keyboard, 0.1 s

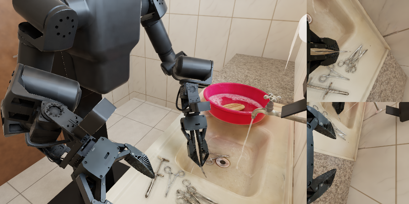R 1 369 246, 78 60 -20, -27 2 -96, 95. L 160 521 496, 14 81 -57, -98 6 -16, 5. Camera 675, 0 49 87, 100 0 0

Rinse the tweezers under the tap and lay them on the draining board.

L> a12 s7 e1 x5
